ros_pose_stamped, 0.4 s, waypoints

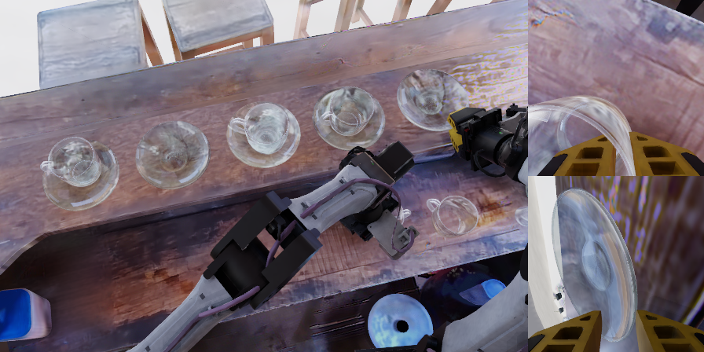R 422 -379 176, 71 23 -66, -61 -26 -75, 22. L 264 -224 47, -21 -30 -93, -58 81 -13, 8. Camera 50 17 940, 36 -3 -93, -8 -100 0
right_pose: {position: {x: 0.4218, y: -0.3794, z: 0.1758}, orientation: {x: -0.753, y: 0.515, z: -0.249, w: 0.326}}
right_gripper: {position: 0.0218}
left_pose: {position: {x: 0.2638, y: -0.2241, z: 0.0467}, orientation: {x: 0.288, y: -0.939, z: 0.116, w: 0.146}}
left_gripper: {position: 0.0080}

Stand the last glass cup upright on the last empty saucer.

right_pose: {position: {x: 0.3987, y: -0.3842, z: 0.1857}, orientation: {x: -0.775, y: 0.503, z: -0.225, w: 0.309}}
right_gripper: {position: 0.0258}
left_pose: {position: {x: 0.2665, y: -0.2238, z: 0.0721}, orientation: {x: 0.303, y: -0.935, z: 0.120, w: 0.140}}
left_gripper: {position: 0.0000}
